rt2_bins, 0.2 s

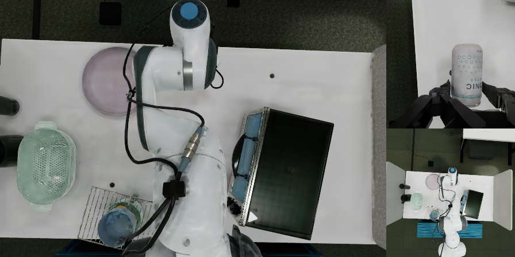R 744 10 93, -3 -7 -100, -100 7 2, 57. Camera 504 28 935, 4 -2 -100, 2 -100 3

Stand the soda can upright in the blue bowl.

0 128 128 128 128 129 128 200
